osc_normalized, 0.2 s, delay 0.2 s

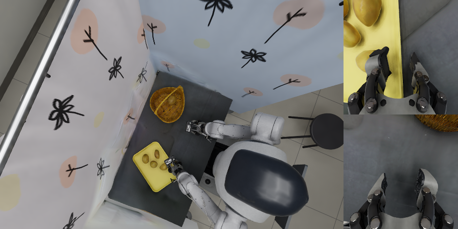R 275 -140 56, 51 11 -85, 21 -98 -1, 58. L 317 139 31, 55 -23 -80, -55 -82 -15, 38. Camera 393 -28 1371, 4 -10 -99, -92 -40 0

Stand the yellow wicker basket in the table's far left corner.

[0.000, 0.000, 0.000, 0.000, 0.000, 0.000, 0.05, 0.072, -0.174, 0.202, 0.112, -0.171, -0.123, 0.36]
